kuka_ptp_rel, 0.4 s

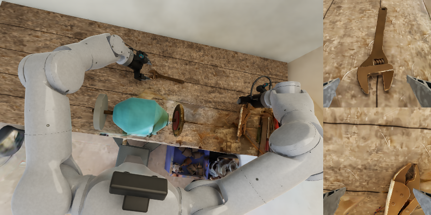R joints 36 -53 -104 -65 123 36 36, 438 -504 72, 10 0 -100, 9 -100 1, 82. L joints 167 77 -111 -65 -104 -17 -42, 512 22 31, 8 -70 -71, -99 -12 0, 81. Camera 146 28 848, 23 -12 -97, 16 -97 16

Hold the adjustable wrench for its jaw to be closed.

R: PTP_REL {A1 -10.07, A2 -9.33, A3 17.57, A4 3.48, A5 -14.86, A6 -20.31, A7 6.94}
R: GRIP(82.6)
L: GRIP(82.5)
